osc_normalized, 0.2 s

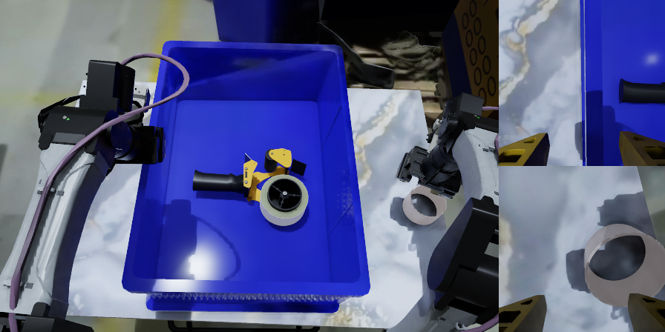R 366 -361 100, 11 -5 -99, -42 -91 0, 56. L 368 206 245, 45 1 -90, 0 -100 -1, 48. Camera -1 9 871, 47 -1 -88, 0 -100 1

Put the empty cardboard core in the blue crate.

[0.000, 0.000, 0.000, 0.000, 0.000, 0.000, -0.18, 0.003, -0.002, -0.004, 0.000, 0.000, 0.000, -0.01]
